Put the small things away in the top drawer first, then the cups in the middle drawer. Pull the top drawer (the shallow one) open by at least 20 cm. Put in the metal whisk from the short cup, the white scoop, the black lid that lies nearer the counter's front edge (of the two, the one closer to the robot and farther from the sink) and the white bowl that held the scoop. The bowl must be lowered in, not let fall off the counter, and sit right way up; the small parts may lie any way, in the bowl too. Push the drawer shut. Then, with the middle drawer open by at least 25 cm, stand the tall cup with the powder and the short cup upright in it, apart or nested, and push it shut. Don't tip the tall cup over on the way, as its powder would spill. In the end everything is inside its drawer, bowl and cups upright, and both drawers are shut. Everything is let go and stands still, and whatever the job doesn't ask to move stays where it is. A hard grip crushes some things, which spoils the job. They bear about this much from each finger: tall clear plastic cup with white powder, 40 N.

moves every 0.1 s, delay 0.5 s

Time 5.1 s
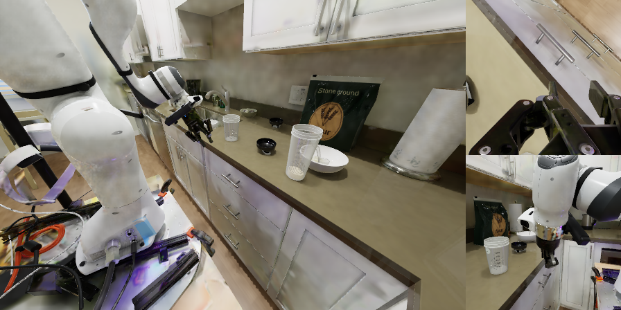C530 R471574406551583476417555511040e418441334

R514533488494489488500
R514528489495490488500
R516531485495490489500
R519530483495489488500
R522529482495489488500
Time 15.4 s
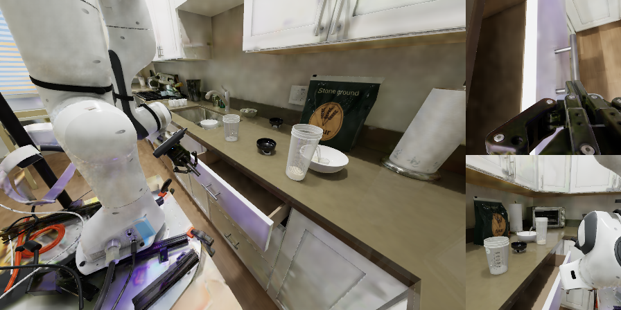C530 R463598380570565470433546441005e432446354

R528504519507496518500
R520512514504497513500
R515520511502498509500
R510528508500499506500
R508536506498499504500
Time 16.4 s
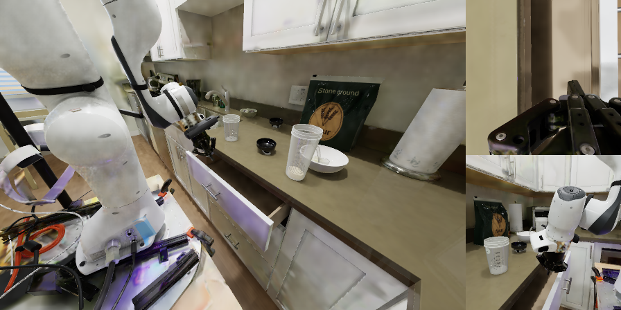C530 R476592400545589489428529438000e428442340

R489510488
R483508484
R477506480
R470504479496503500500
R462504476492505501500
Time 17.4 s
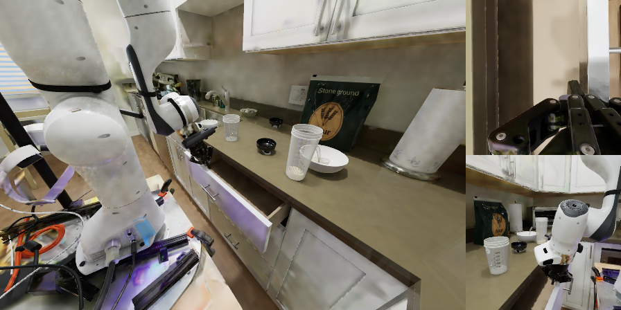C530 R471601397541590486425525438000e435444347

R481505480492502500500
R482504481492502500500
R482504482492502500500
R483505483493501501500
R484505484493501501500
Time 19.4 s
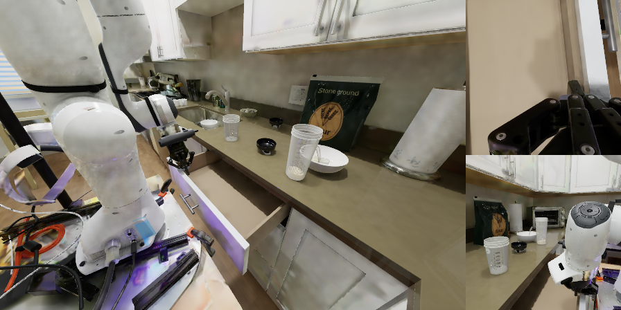C530 R449602385535587466420510441000e428443347

hold
hold
hold
hold
hold
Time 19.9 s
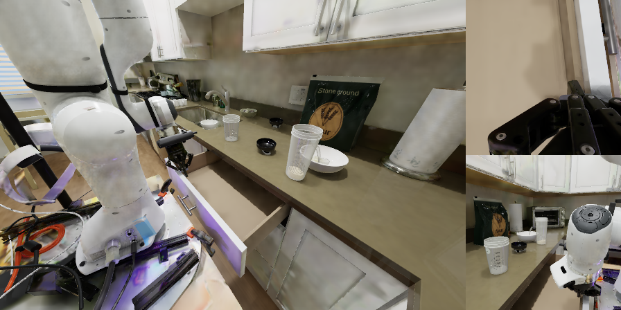C530 R447603383535587464419508441000e429443348

hold
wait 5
R507486504
R512472508
R525461512501499501514
R538453515503497501507
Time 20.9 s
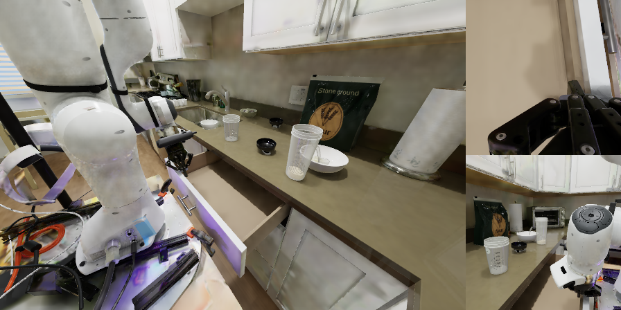C530 R447603383535586464419509442000e428443348

R548457513504497502517
R553463509505497503508
R554470506505497504511
R542479502504498504500
R541482504505498505511
R542483506505497506511
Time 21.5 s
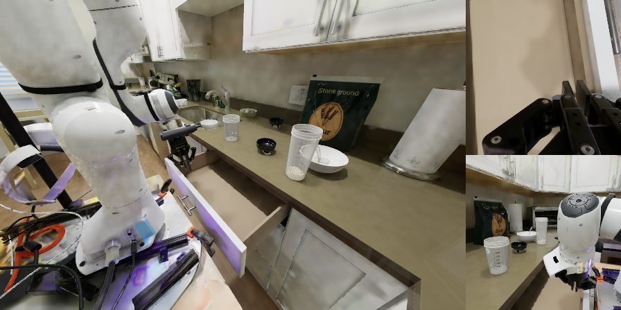C530 R452596387533587464418508443011e424442342

R547481508506497507511
R540483507506497506500
R541483508506497506506
R541482509507497506506
R546480510508497506500
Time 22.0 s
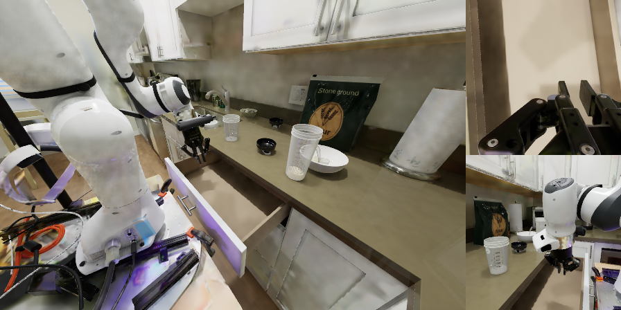C530 R467587390531590468419508442024e421441334

R539483508507497505500
R541482508507497506500
R541483509507496507500
R546481511508496508500
R540486509507496506500
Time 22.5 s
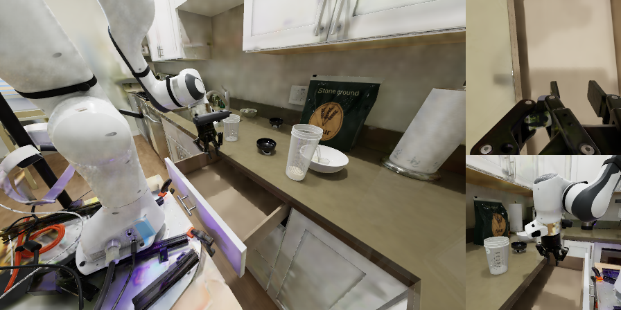C530 R479583392527592472419506442037e423441333

R542486509507496506500
R544486510507496507500
R548484512508496508500
R542487509507497506500
R544488508506497507500
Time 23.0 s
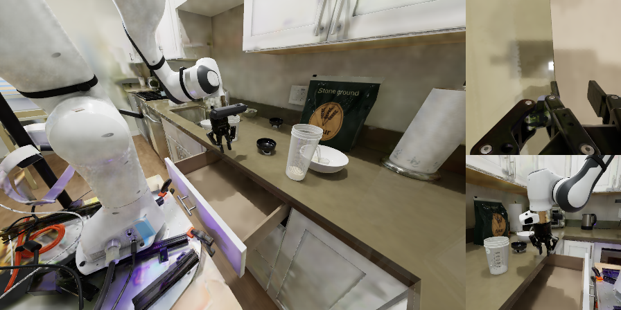C530 R494575396520596480420505441037e426441332

R545488508506496507500
R548486509506496508500
R543488506506496507500
R540490505505496506500
R536493504504496506500
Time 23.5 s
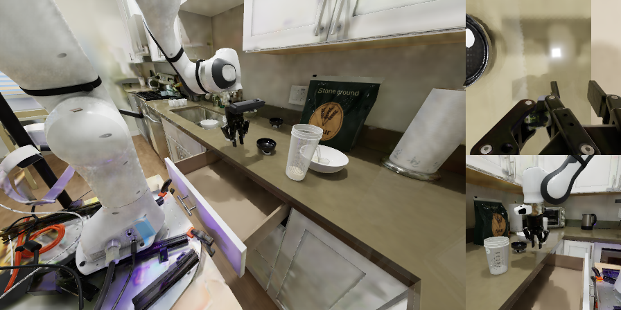C530 R507571400514598488421504439037e431441334

R532493503504497505500
R530493502504497505500
R527494501504497504500
R524494500503497503500
R521494499503497503500
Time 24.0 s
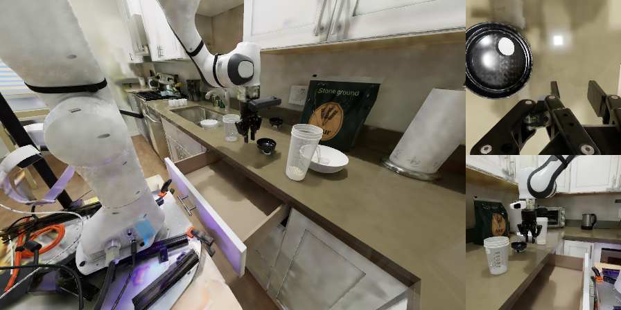C530 R519567404507600494422502438037e438442338

R519494498503497503500
R519494497503498503500
R520494497503498502500
R518494496503498502500
R514495495503498501500
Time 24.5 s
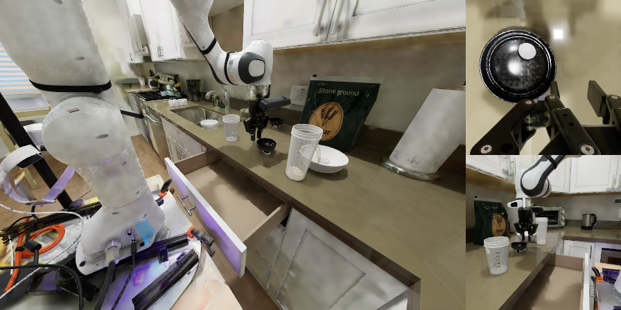C530 R526566407503600497423500437037e444444341

R512495495502498501500
R510495494502498501500
R509495494502498501500
R509495494502498501500
R508495494
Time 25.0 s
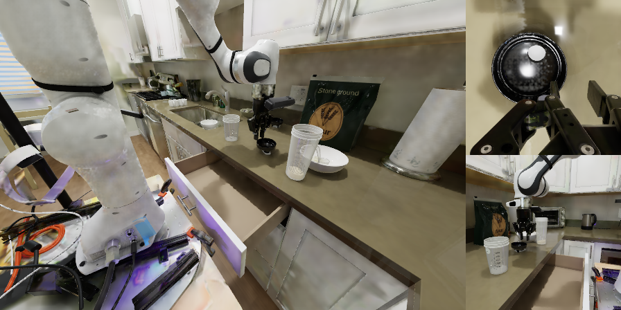C530 R529566408501600498423499436037e446445343

R506497496
R502498498
hold
hold
hold
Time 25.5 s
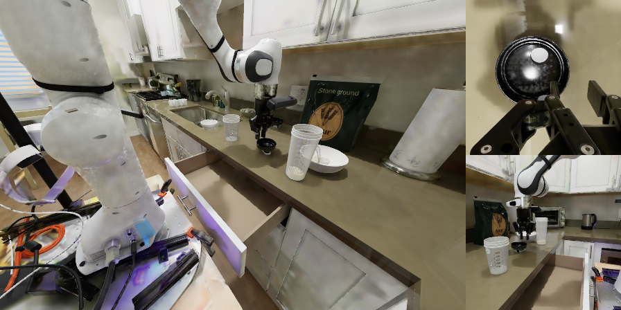C530 R531565407500600499423499436037e447445343

hold
hold
hold
hold
hold
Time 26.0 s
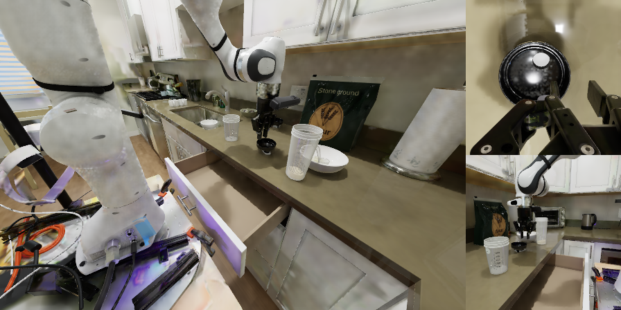C530 R532564406499600500424499435037e447445343

R497511502
R496521502
R496529502
R498533503
R500532503
R501529503
R502520502
R501512502
R501505502502501498463
R501502502502501498463
R501501502502501498466
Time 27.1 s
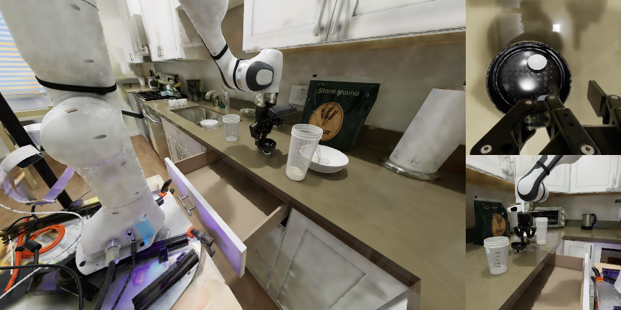C530 R531572406498600499425498434037e450446345

R501502501501500498476
R500502501501500498486
R499501500500500499495
R498501499
R498501498
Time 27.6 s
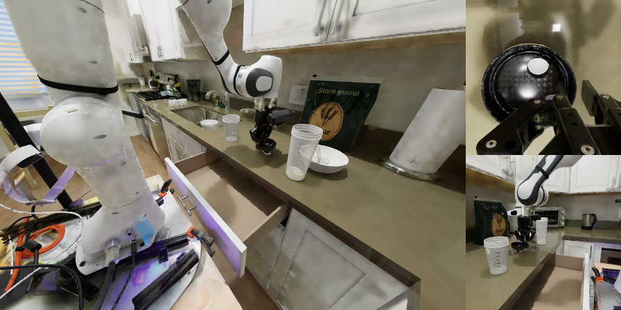C530 R531577407498600499424498435019e452447346

R498501498
R498501498
R498501498
R498501498
R498493498
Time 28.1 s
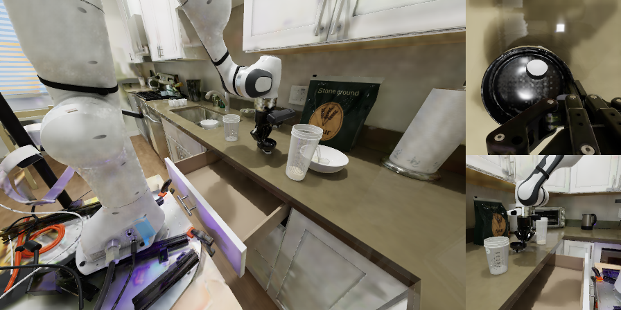C530 R532577408500600500424500435004e452447346

R499485498
R499473498
R501460498
R502463499
R504470500
R505481501
R505488501
R506492501
R506492501
R506493501
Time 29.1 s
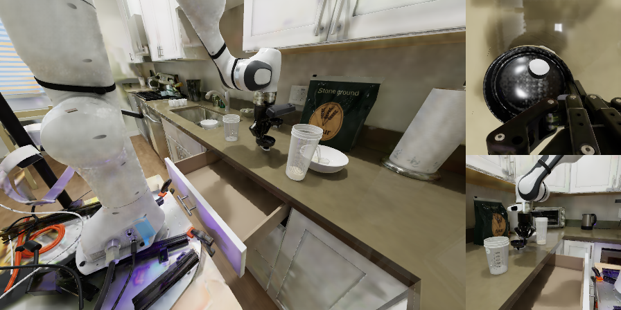C530 R530570407499600500425499434003e449446344

R504496500
R503499499
R501501499
hold
hold
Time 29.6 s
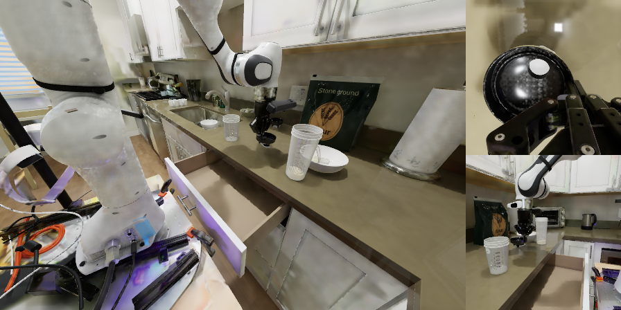C530 R530567407499600500424499435003e447445343

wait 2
R493501487501504499497
R485501475501508499497
R478500463501511499497
R473498457502513498497
R470496455503514497497
R476495467503510497497
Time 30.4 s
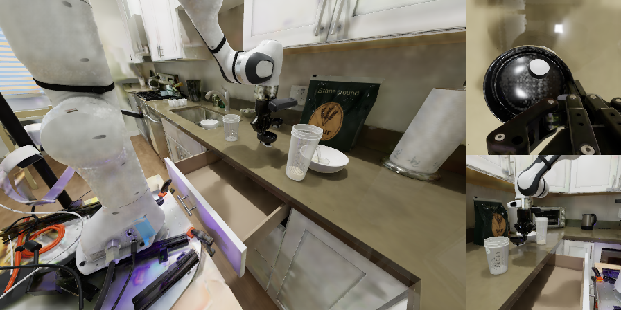C530 R531566407500600499424499435003e447445342

R475496467503510496497
R474496466503511496497
R472497461503513496497
R478497469503510497497
R478498467503510497497
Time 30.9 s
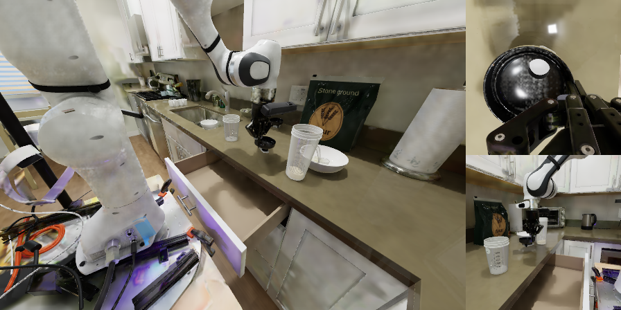C530 R525567395498600498416498446003e441443337

R477499466503511497497
R474501461503513497497
R480500470503510496497
R479504469503510497497
R477508469503510498497
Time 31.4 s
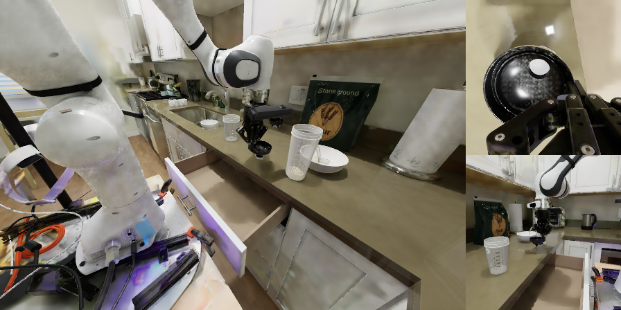C530 R517567383499600499409498458003e430441329

R475513464503512500497
R481511473502509499497
R482515474502509500497
R483520475502509501497
R481526471502511502497
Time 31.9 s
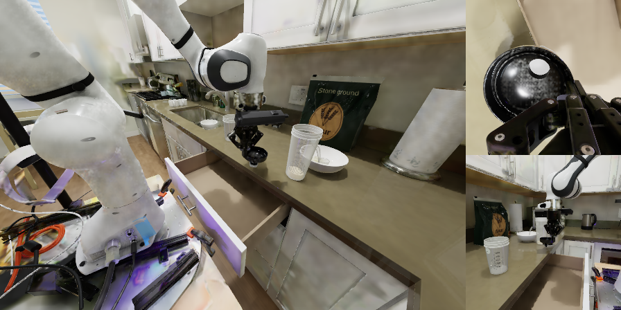C530 R510568371498600500404498471003e421441322

R487520478502508501497
R492526479502508500497
R497531481501507499497
R498535480501508499497
R505542482500507498497
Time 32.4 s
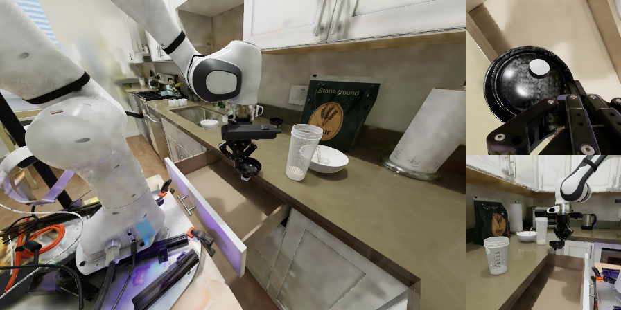C530 R502574360494600501402494483003e416441319

R512546485500505497497
R518548487499504496497
R520551489499503496497
R522552491499503496497
R522547493499501497497
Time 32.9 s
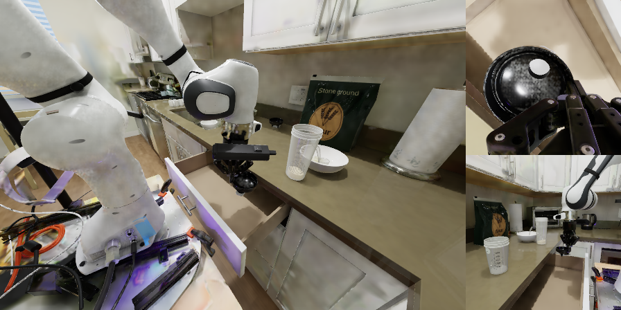C530 R499584352493600502401493492003e420441321

R520544495498500497497
R518541495498499498497
R513531497
R510529498
R508525498
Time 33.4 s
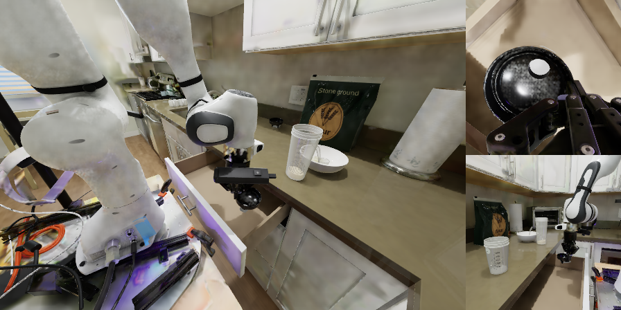C530 R503599347497600502400497499003e439442329

R507523496
R506519496
R506517495
R506514496
R505513496
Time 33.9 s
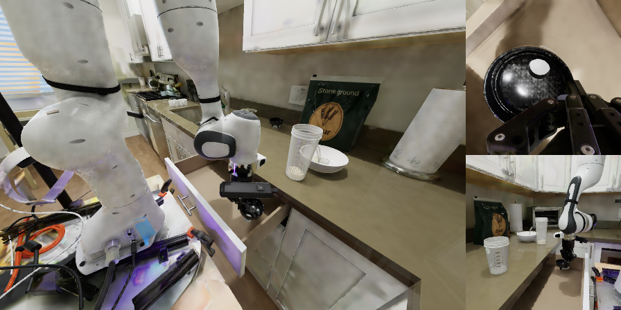C530 R507610347498600500400498500003e455447338

R505512496
R504512496
R504512496
R504509496500499497531
R503507496500499498531
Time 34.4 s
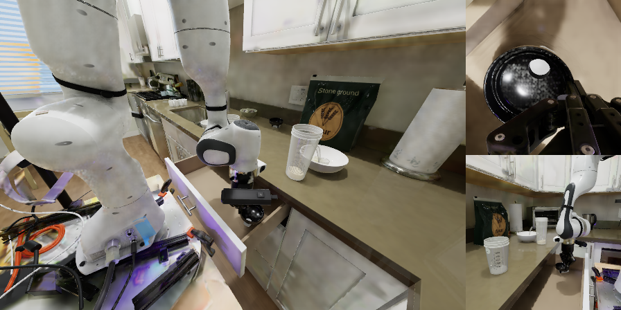C530 R507617347498600500400498499003e464451340

R502506495500499499529
R503504495499499498519
R503503496499499498510
R503502496
R502502497
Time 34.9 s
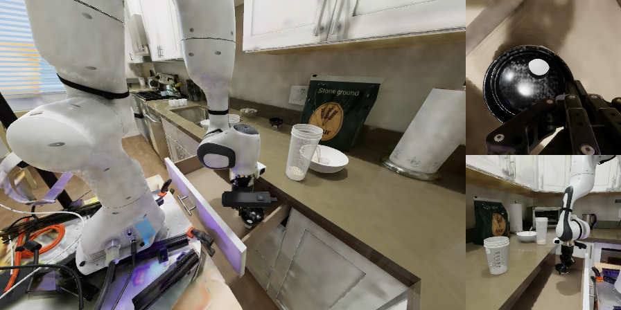C530 R508620347499600500400499499010e468453340

R501501499
hold
hold
hold
hold
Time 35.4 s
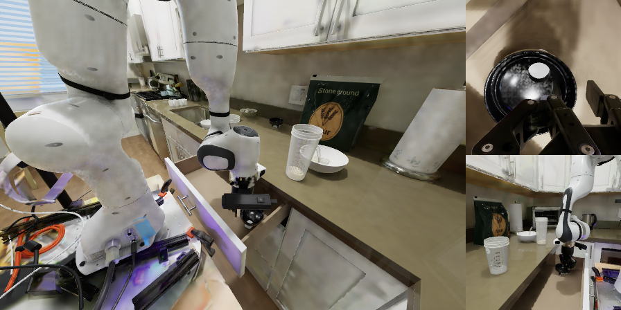C530 R508621346499600500400499499034e470454340

hold
hold
hold
hold
hold
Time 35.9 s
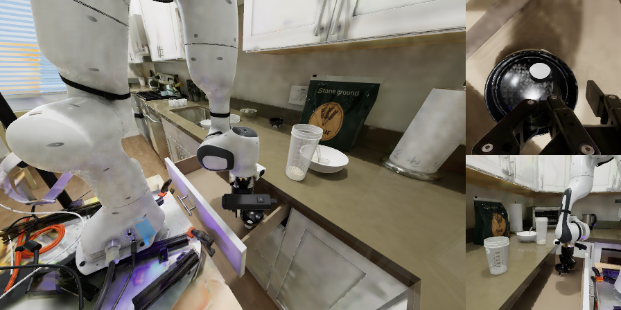C530 R508621347500600500400500498034e470455340

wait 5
R499485500
R498471500
R495457504
R490447510501499501500
R479446524501496501511
R469449535500495502511
R460452546499493502520
R456453550498492502511
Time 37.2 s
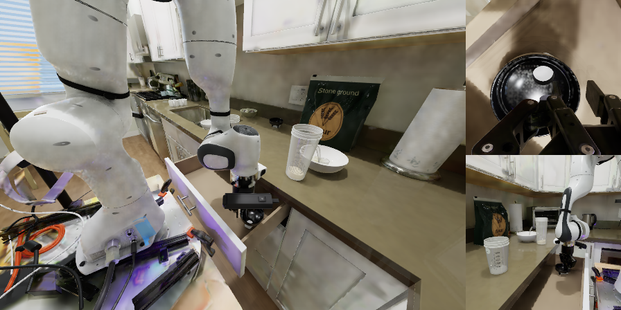C530 R510619345500600498400500498034e467453341

R456453551498491501521
R457452551497490501512
R462458545496491500520
R467464539495492499510
R473470533494492498509
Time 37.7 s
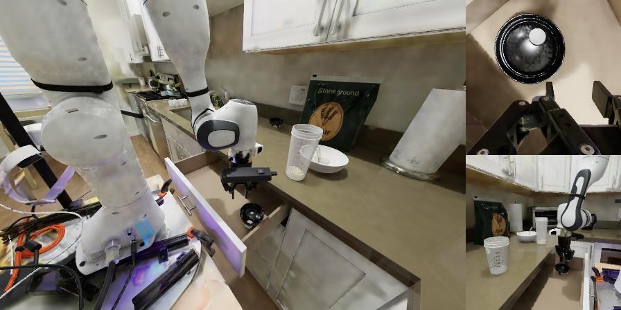C530 R505603356499600497401499490051e447444335

R483479520495495498500
R485482521493495497507
R484484524492495496507
R481483531490494495505
R486486524492496496500
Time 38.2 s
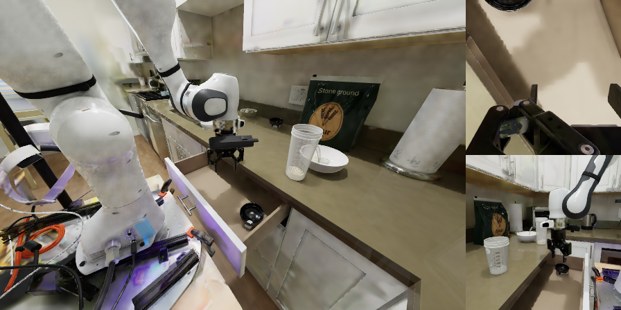C530 R491588376498600494403497477076e430441326

R486488525491496495500
R487491526489495494500
R485492532488494493500
R489495526490496494500
R489498529488496493500
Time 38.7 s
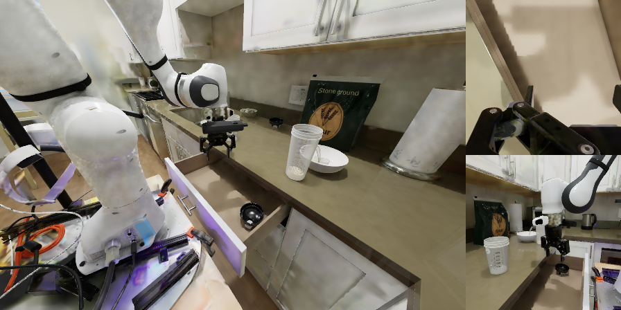C530 R483582388501599489405498468084e426440325

R489501530487496492500
R486501536485495490500
R490502529488496492500
R490503532488496492500
R491503534487496491500
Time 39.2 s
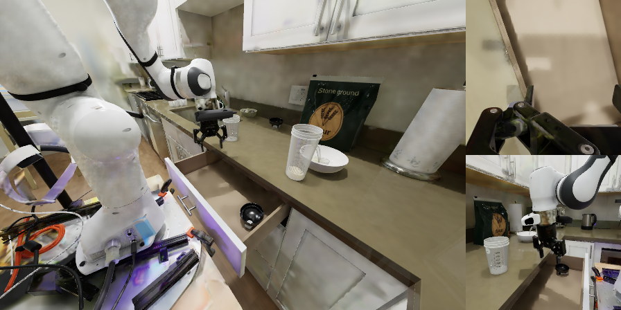C530 R476578399508598481408500460084e425441329

R489502539486495489500
R489501545484494488500
R491501549484494487500
R495501546485495488500
R502500548484495488500
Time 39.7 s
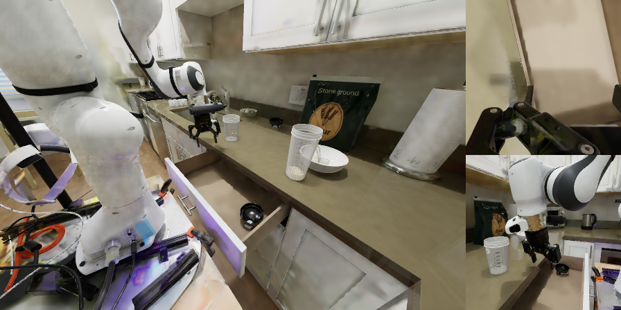C530 R469578410518594470412502453084e429442340

R508498549484495487500
R511497545486495488500
R517496546486496488500
R522493546485496487500
R524492544486496487500
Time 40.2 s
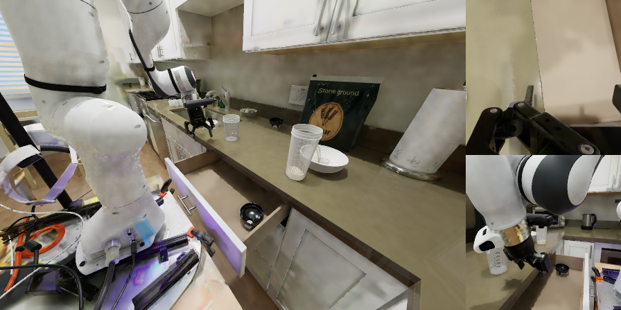C530 R463577424532585458417504444084e434447357

R529490544486496488500
R534489542485496488500
R537487540485496489500
R531491532488497491500
R527492529490498492500
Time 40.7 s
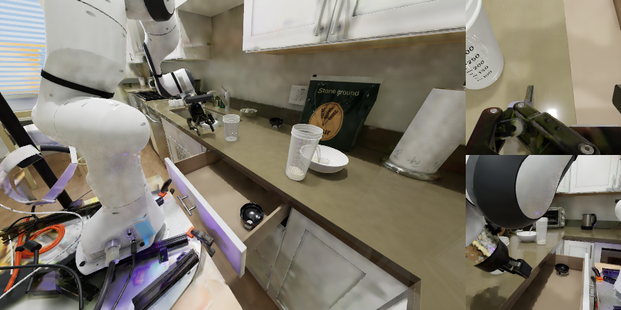C530 R465574439546571447423503436084e437458375

R525492525491498493500
R523491522492498493500
R521491519493498494500
R519492516494498494500
R518493514494499495500
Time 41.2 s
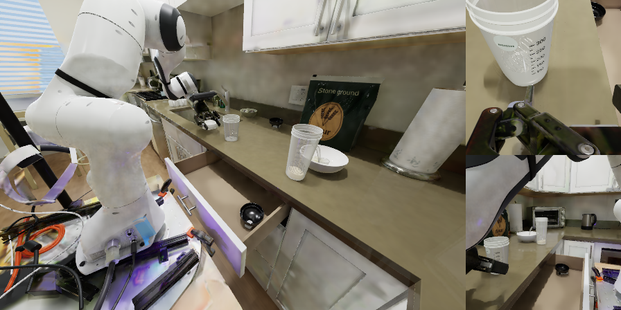C530 R474570451557557441427502432084e437471389

R517493512495499495500
R516494511495499495500
R516494510496499495500
R515494509496499495500
R513495507496500495500
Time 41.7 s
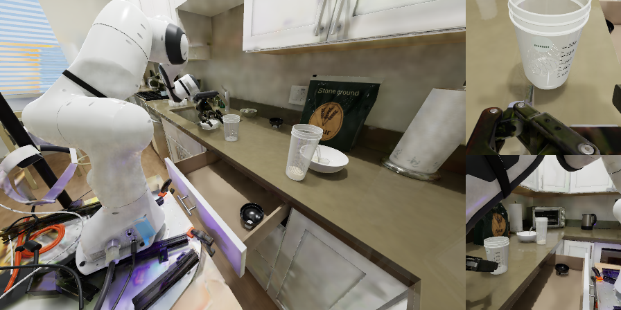C530 R479568458561549438429500429084e436479395

R511496505497500496500
R510497503498500496500
R510497502498500497500
R510496501498500497500
R510495501498500497500
